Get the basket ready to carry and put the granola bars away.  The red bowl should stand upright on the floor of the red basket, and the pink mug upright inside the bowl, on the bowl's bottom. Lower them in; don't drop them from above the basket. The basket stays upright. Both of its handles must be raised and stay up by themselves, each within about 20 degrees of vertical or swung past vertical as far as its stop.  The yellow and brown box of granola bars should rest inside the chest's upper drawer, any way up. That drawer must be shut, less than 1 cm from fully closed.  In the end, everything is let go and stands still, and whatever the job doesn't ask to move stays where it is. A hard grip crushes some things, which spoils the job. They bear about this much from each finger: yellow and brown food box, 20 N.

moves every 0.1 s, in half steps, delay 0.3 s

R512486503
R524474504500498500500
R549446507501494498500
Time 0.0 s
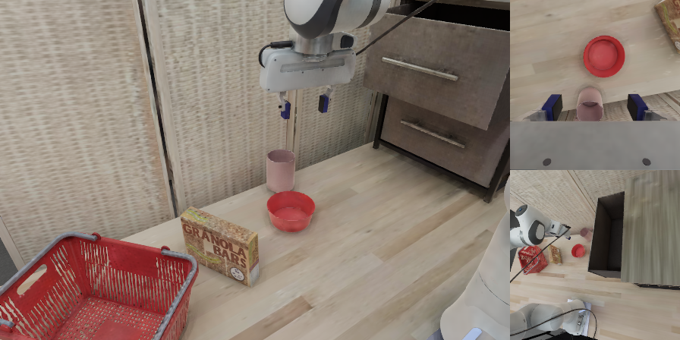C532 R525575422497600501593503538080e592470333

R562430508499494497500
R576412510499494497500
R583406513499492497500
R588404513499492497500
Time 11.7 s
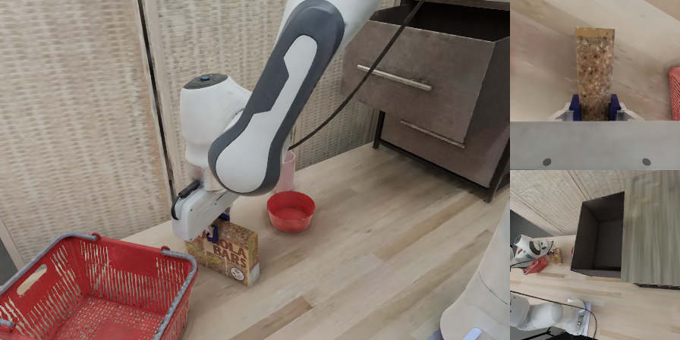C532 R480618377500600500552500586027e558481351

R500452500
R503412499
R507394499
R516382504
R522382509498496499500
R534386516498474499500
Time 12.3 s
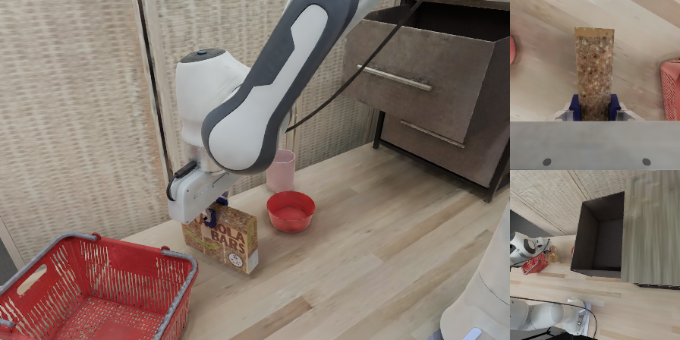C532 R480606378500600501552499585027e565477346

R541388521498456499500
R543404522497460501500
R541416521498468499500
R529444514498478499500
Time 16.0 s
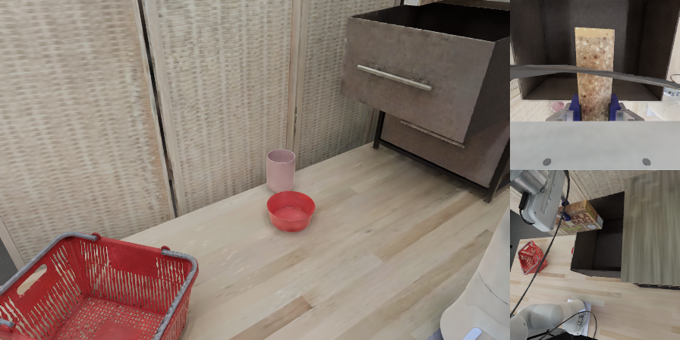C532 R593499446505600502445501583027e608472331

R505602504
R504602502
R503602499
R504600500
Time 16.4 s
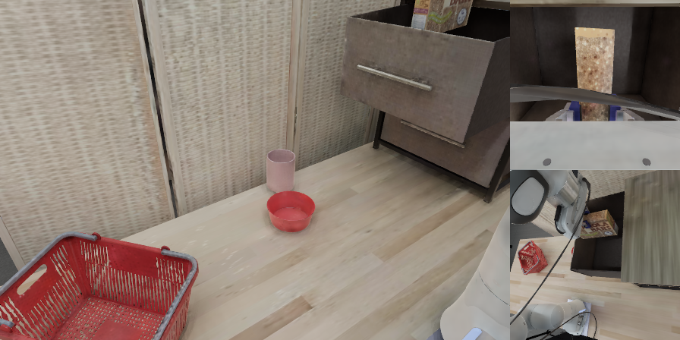C532 R600520451505600502444501583027e609472332

R503584499
R504570502
R503554503
R503548503
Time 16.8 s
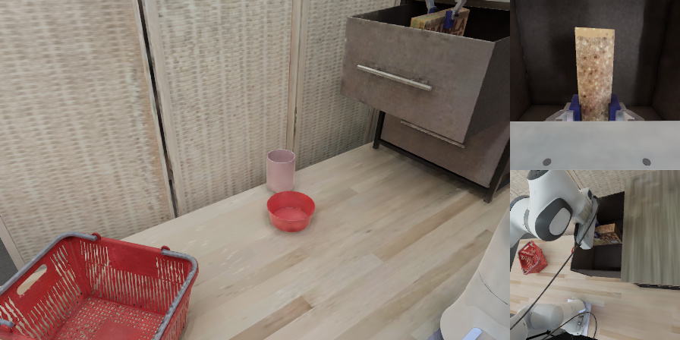C532 R600538451504600502444501583027e610472331

R502538501
R502534501
R502528501
R502526501
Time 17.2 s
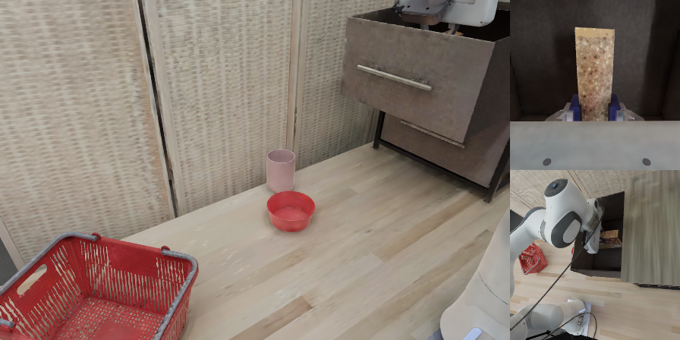C532 R600551451504600502445501583027e609472333

R502516501
R504506502
hold
hold
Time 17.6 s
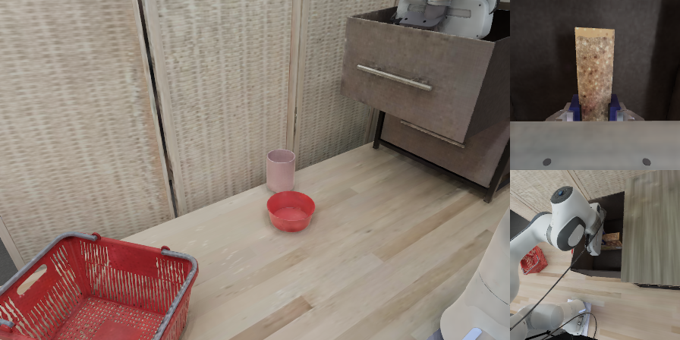C532 R600556451504600502445501583027e609472334

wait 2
R500500500500500500526
R499500502500500500526
R499500502500500500514
hold
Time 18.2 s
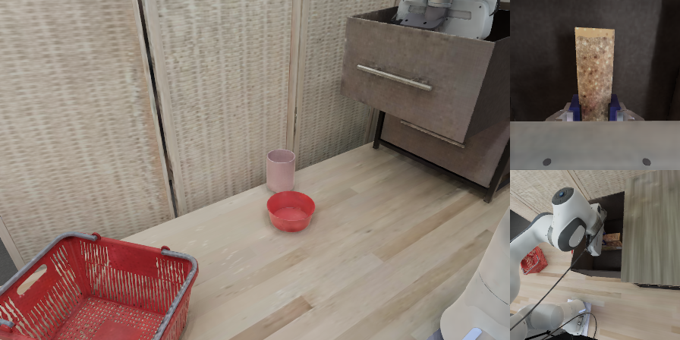C532 R601556451504600502444501583033e609472334

hold
hold
hold
R500480500
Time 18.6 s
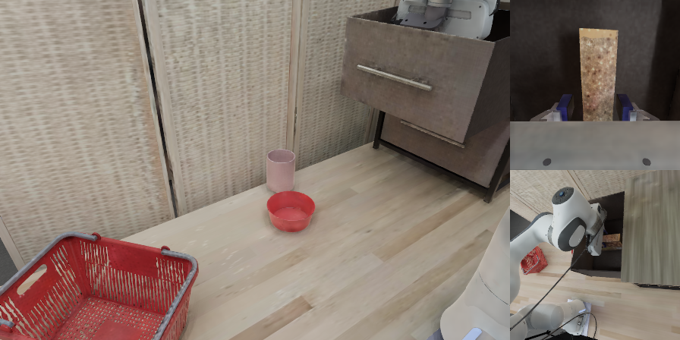C532 R601556451504600502444501583052e609472334

R500460500
R500428496
R500410494
R499392493
R496384494
R475404481502500494500
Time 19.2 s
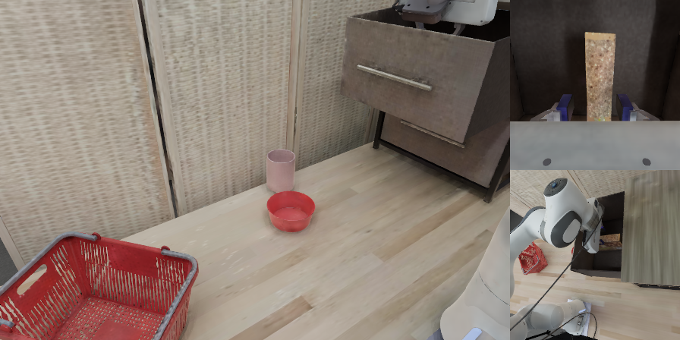C532 R600543452504600503444500583052e610472332

R457430467506500492500
R429470447511500483500
R417488435514502478500
R408502429516502476500
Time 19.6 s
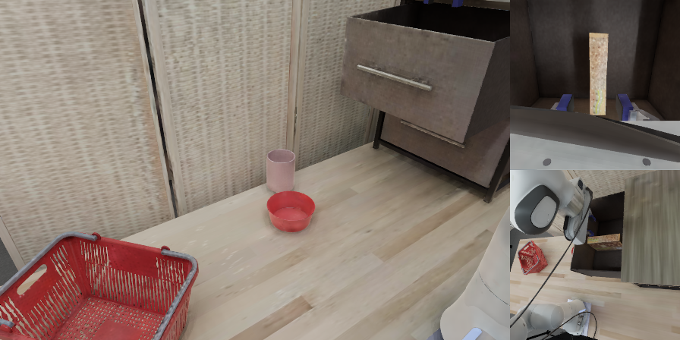C532 R595523449507600505444500583052e611472327

R414502436516500478500
R439516453511500483500
R456534464510502487500
R486558486505502493500
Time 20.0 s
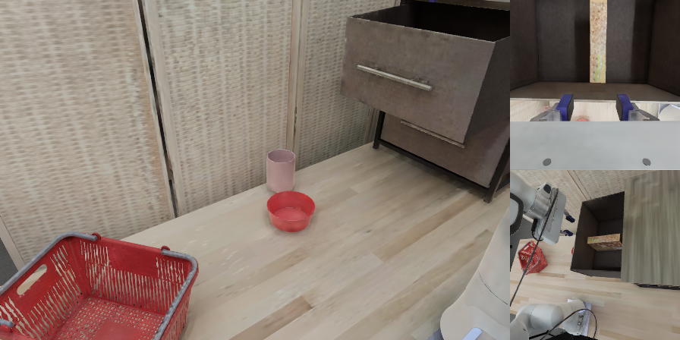C532 R576521435522596515443500582052e613474319

R500570496
R511558505
R507540505
R504514502
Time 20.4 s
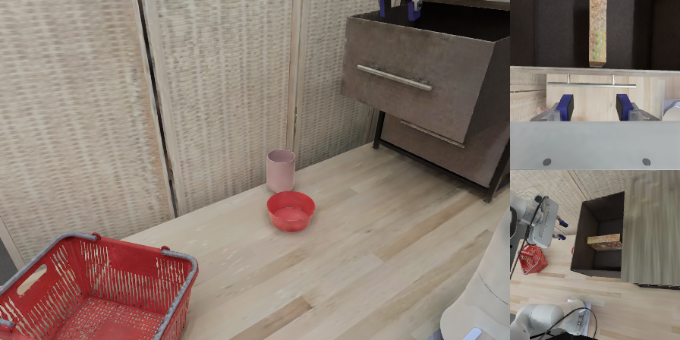C532 R570530431528594518444501583052e613474316

R504504502
R504498502
hold
hold
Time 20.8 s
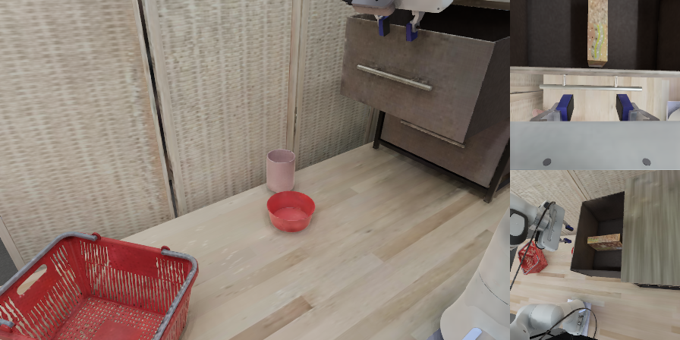C532 R571537432528594518444500583052e613474317

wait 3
R516500509
R529500519
R542500528
R542498530
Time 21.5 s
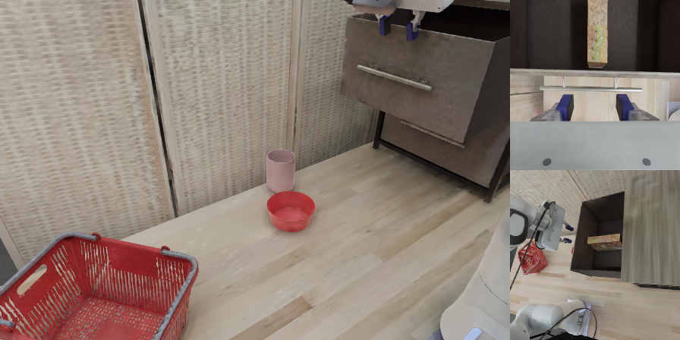C532 R572537432528594519444500583052e614474317

R554498542
R571498553
R583496561
R584496559
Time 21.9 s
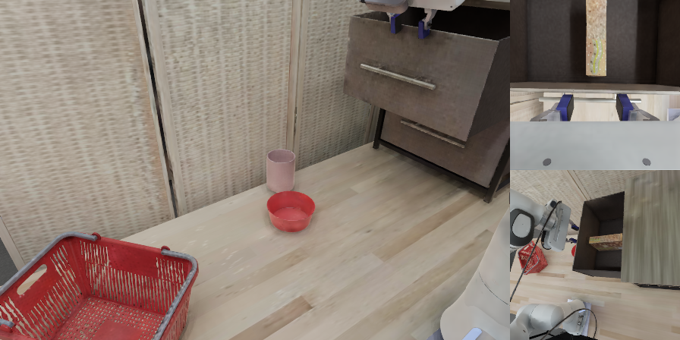C532 R581537438528594519444500583052e614474318

R584496559
R583498561
R579498559
R575496555
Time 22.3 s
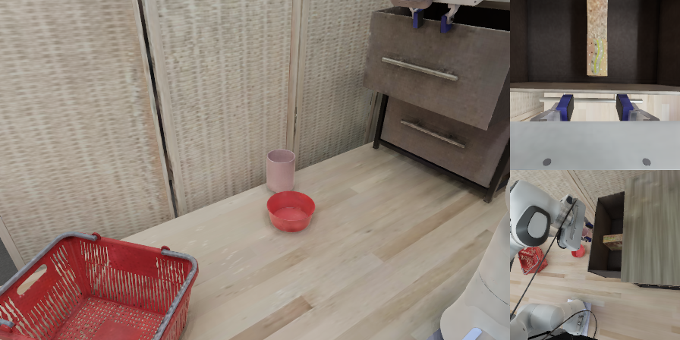C532 R598536449527594519444500583052e612473323

R556496543
R541496532
R529498525
R528498522
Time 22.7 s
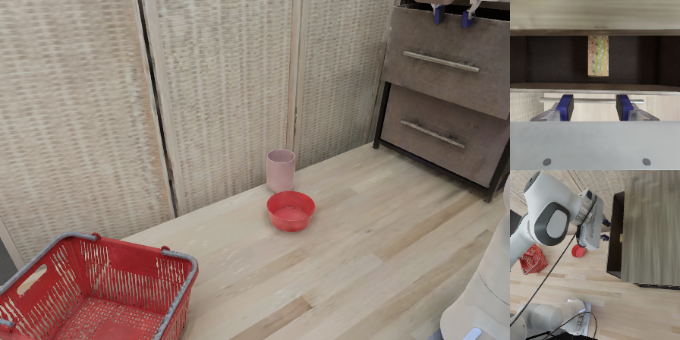C532 R613536459528594519444500583052e609472329

R528498522
R526498520
R516498513
R506498507
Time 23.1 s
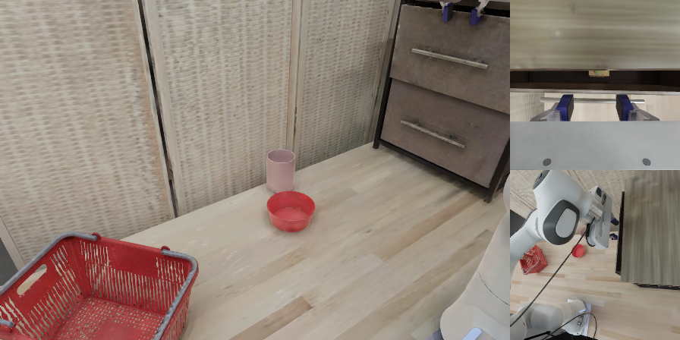C532 R618536463528594519444500583052e607472333

hold
hold
hold
hold
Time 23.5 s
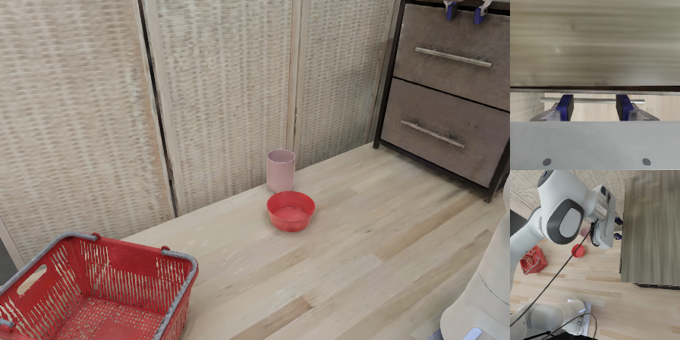C532 R620535464528594519444500583052e607471334

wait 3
R483506489501500498494
R466512477501500498494
R430526454
R415534439
R401544431
R398552432
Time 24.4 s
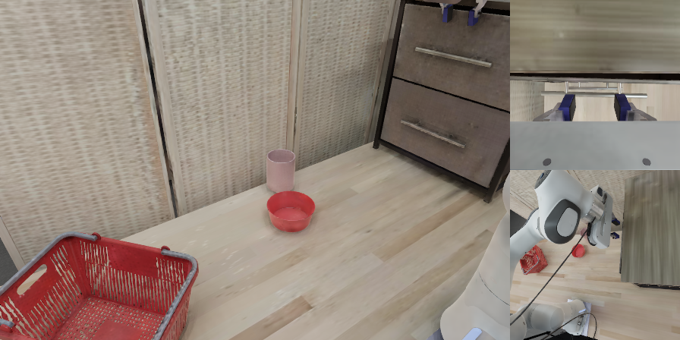C532 R614538461528594519444500583047e607472332

R398562434497492503500
R400566439495484507500
R405574443492482510500
R403578447492480508500
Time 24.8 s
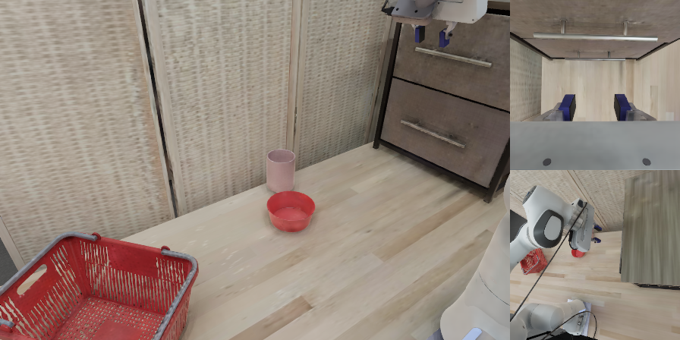C532 R595547449528594518442501582047e610472326

R402582449491480507500
R404582449492480508500
R404582449491480507500
R404582449492480508500
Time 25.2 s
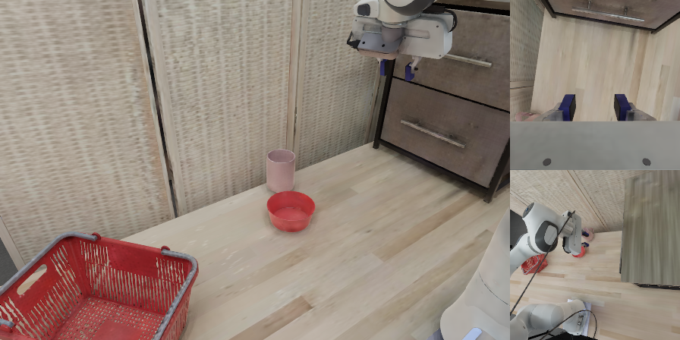C532 R573564437520597516429503571047e610472326

R404582449491482507500
R404580449491482507500
R405580447491482507500
R404580449492480508500
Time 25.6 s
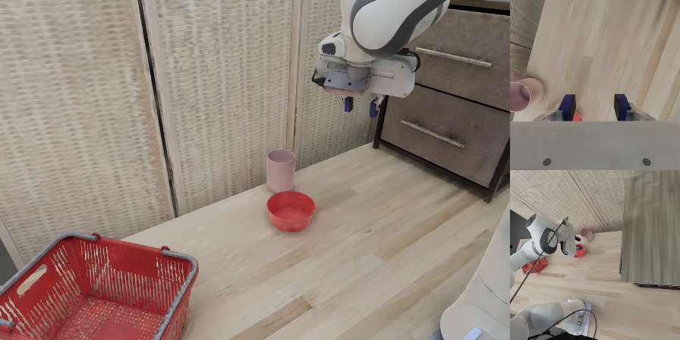C532 R553581427513598513419503559047e603471333

R405582447491480507500
R405580447491482507500
R406578450491482507500
R408578451491482507500
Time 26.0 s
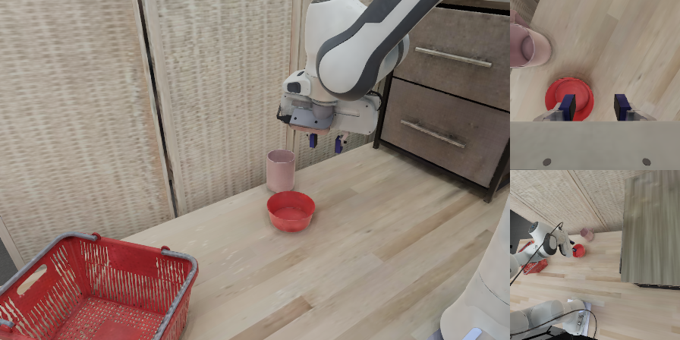C532 R533598417507599508411503546047e588472342

R423566457491484507500
R435552464493488506500
R462528478496492505500
R476518484
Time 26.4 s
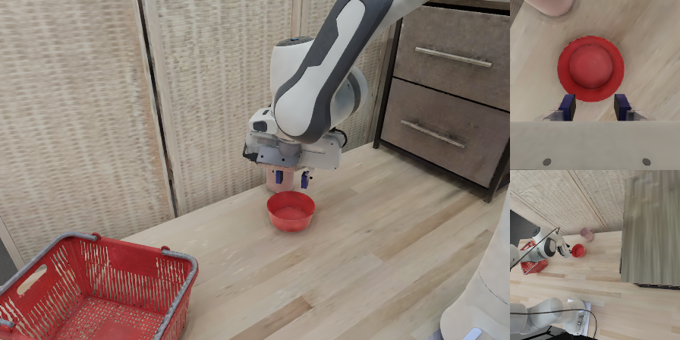C532 R517613409503600504406501534047e572475348

R488510488497498501500
R488508488
R493504491
R499500493
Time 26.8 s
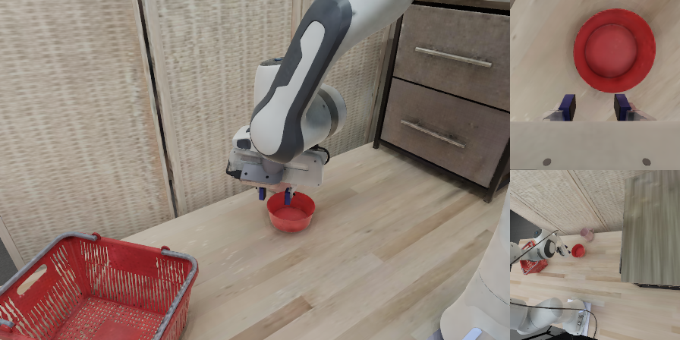C532 R509619405500600501404500529047e563479351

R500500494
R499500493
R499500493
R499500493
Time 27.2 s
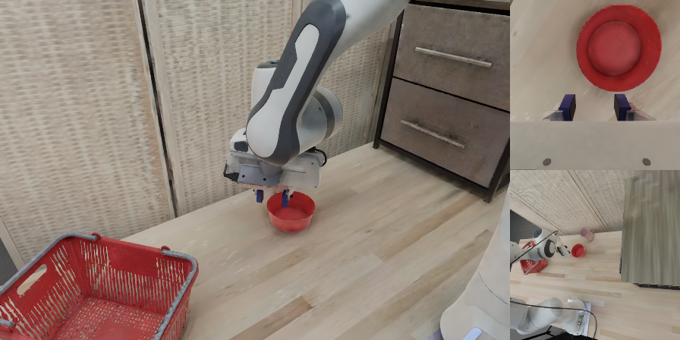C532 R507620404500600501404500528047e562479351

R499500493
R499498493
R500498494
R502498496
R502498496
R502498496
R502498496
R502498496
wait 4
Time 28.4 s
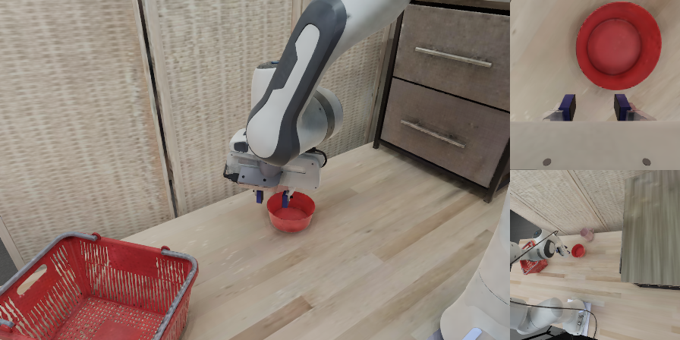C532 R508620404500600500404500528047e562479351

hold
R499500517
R498500536
R496506561
R496516572
R495534554
R495548533
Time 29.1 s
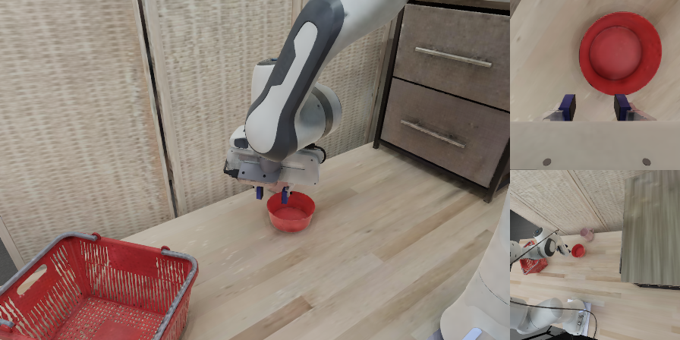C532 R507620410500600501404500529047e560481354

R494556510
R495558507
R498546504
R498536504
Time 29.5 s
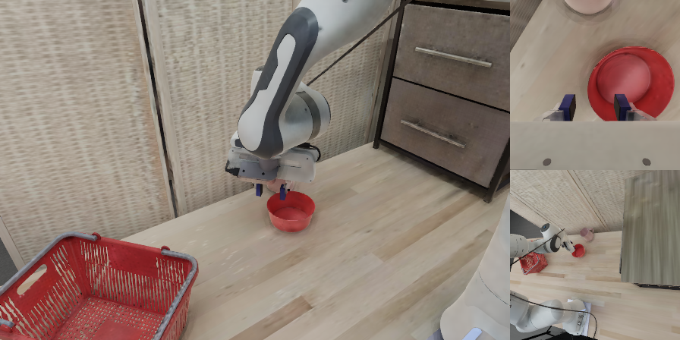C532 R507628418500600500404500529047e554486360

R497516503
R497506503
hold
hold
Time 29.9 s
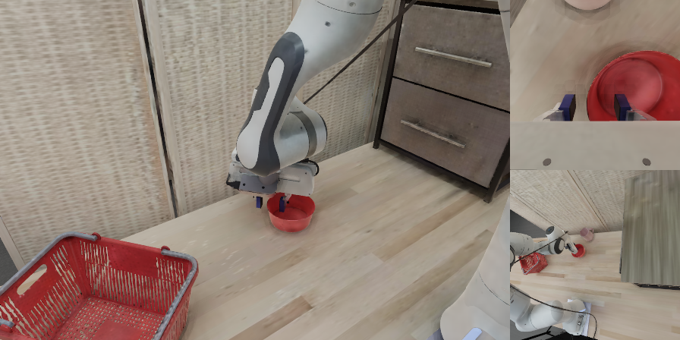C532 R507636418500600500404500529047e550490364

hold
hold
R498502499500500500460
R500502500500500500460
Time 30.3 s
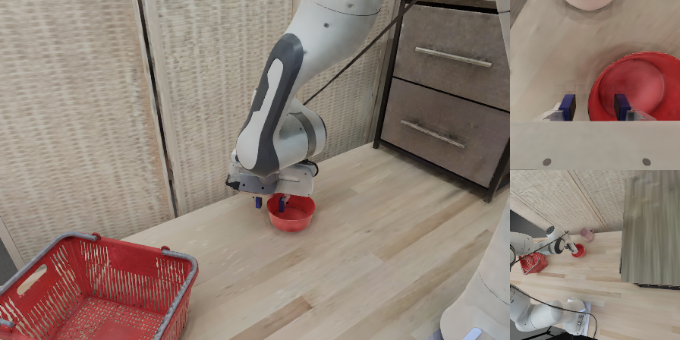C532 R507635418500600500404500529047e550491364

R500502500500500500470
R499500502500500500489
R500502500500500500494
R500502500500500500494
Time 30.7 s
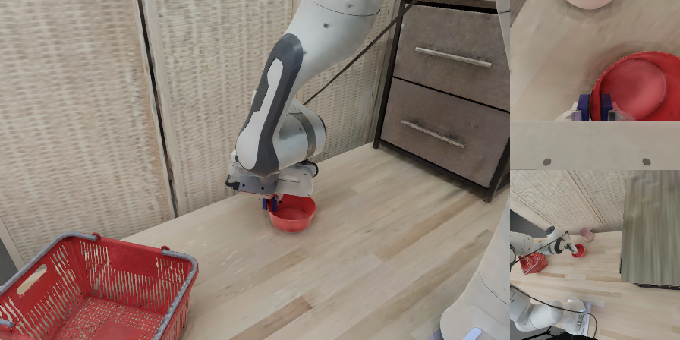C532 R507636418500600500404500529010e550491364

R500502500500500500494
R499478497
R499454497
R495414491
R493394486
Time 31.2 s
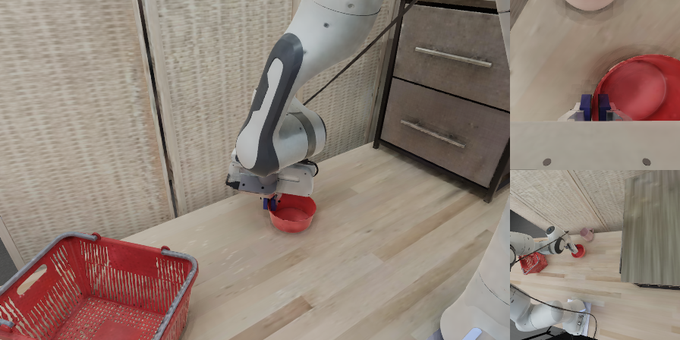C532 R507635419500600500404500528007e552489362

R482384471
R477386462
R463396448
R456404440
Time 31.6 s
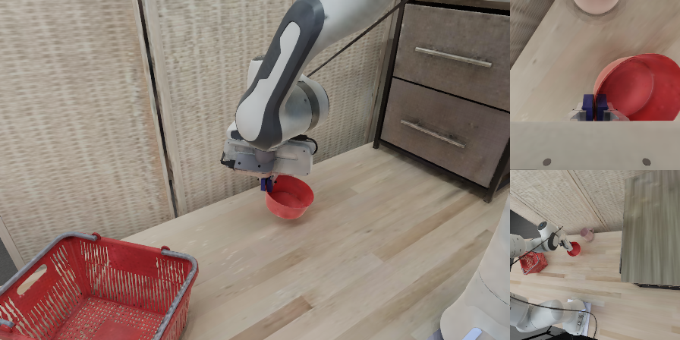C532 R504617417499600500404499528003e560482356

R444418431
R438428424
R432448418
R428462414
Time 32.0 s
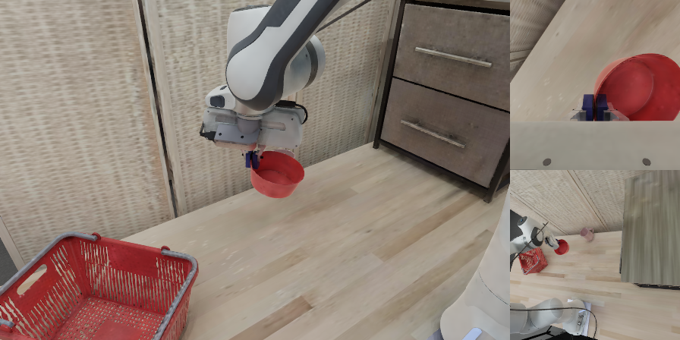C532 R495596406499600500404499528003e572474346

R433480422
R440490432
R458498454
R472498469
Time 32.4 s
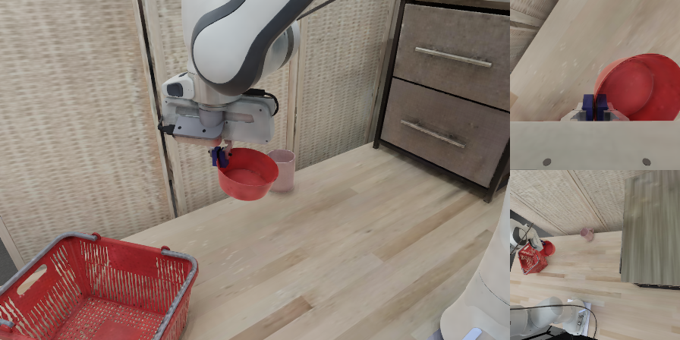C532 R478585385499600500404499528003e573473341

R489498489
hold
hold
hold
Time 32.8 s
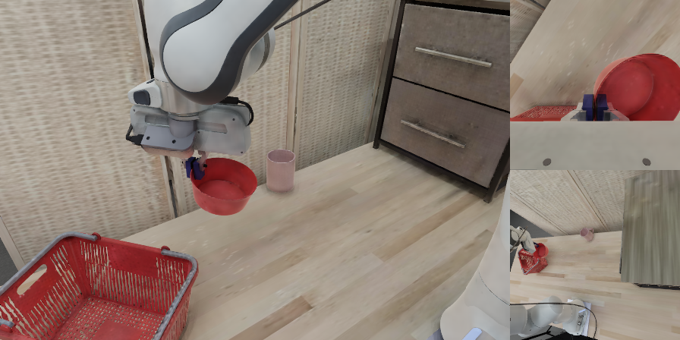C532 R472585378499600500404499528003e570474340

hold
hold
hold
hold
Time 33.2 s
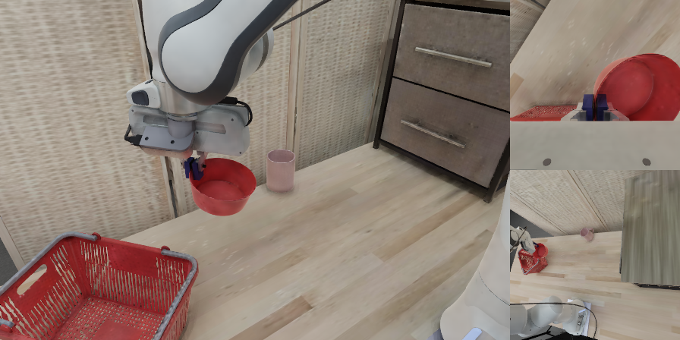C532 R471585378500600500404500528003e570474340

R488500486500500500506
R477500473
R455500447
R442500432
R425500415
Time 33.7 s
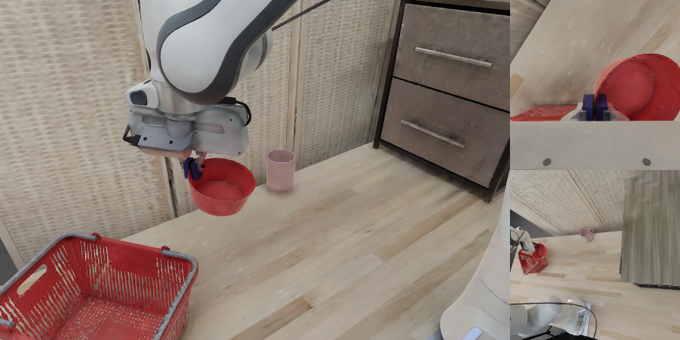C532 R469584375500600500404500528003e568475339

R418500410
R415502408
R417500409499498497500
R427508420
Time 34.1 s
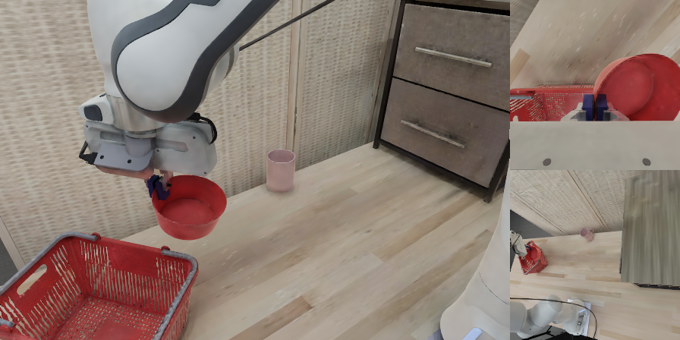C532 R455584358500600500404499528003e560477338

R434516429
R459550459
R476578479
R492598499
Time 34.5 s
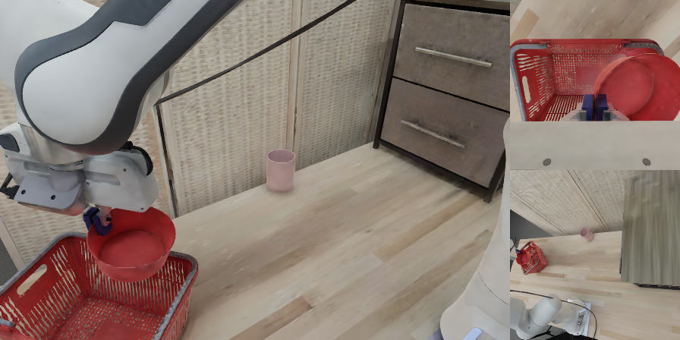C532 R441586342501600500404501527003e550483336

R496598498
R500596500
R498598499
R497588501
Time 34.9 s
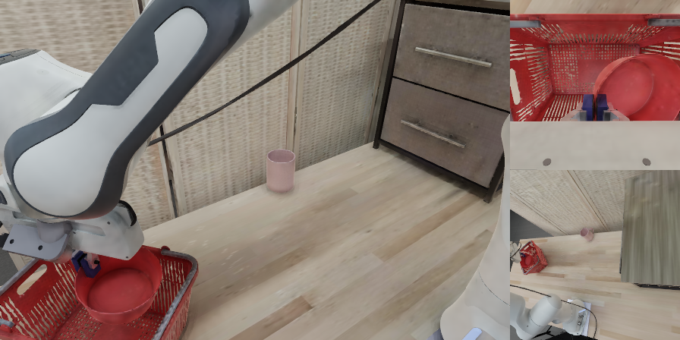C532 R437605338501600500404501527003e539491336

R497574501
R495546502
R493534501
R490526502
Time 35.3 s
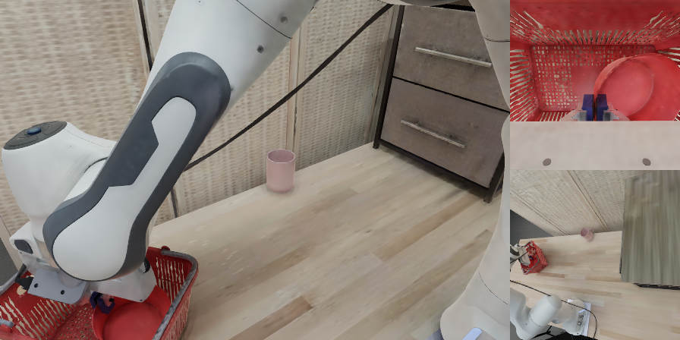C532 R437622337501600500404501527003e532498338

R490528502
R493518501
R498508499
R500504500
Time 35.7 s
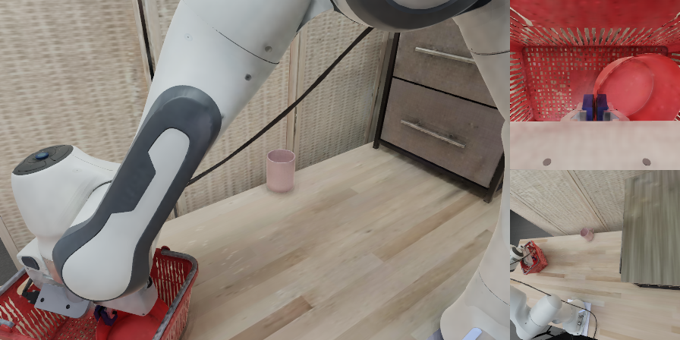C532 R436629338501600500404501527003e528502338

R500504500
R500504500
R501504498
R501504498
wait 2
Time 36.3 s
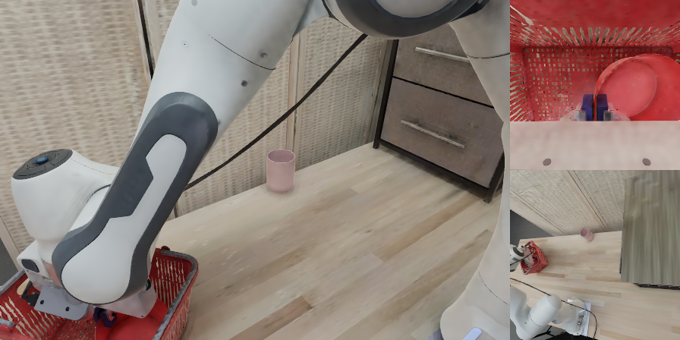C532 R435631338501600500404501527004e527503338

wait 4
R501504498500500500532
R500504500500500500532
R500498500500500500520
R497494501
